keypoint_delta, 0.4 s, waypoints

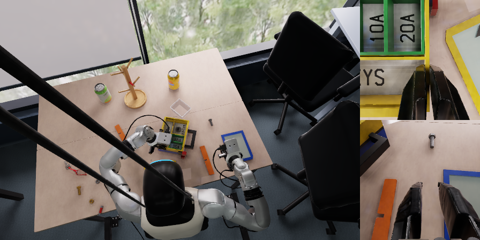R 177 941 352, -27 54 80, 95 1 32, 18. L -93 978 359, 48 87 -11, -20 -1 -98, 4. Camera 1041, -2 89 46, 100 2 0

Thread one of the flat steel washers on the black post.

R499501499498498501507498503 L500503500502499502500498493
